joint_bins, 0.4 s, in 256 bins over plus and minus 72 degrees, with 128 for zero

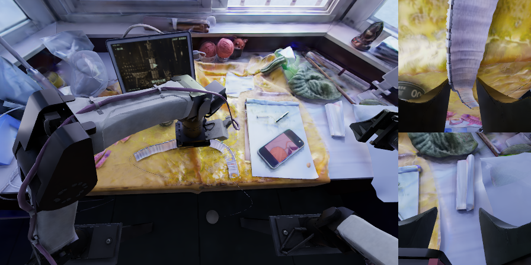R joints -50 67 31 3 -35 -17, 272 -514 114, 88 -16 -44, -20 -98 -5, 66. L joints -49 128 102 -65 0 37, 278 45 23, -1 2 -100, -100 -7 1, 38. Camera 55 4 547, 44 -3 -90, -4 -100 2

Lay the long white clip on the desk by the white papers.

128 128 128 128 128 128 194 128 127 128 129 128 128 166
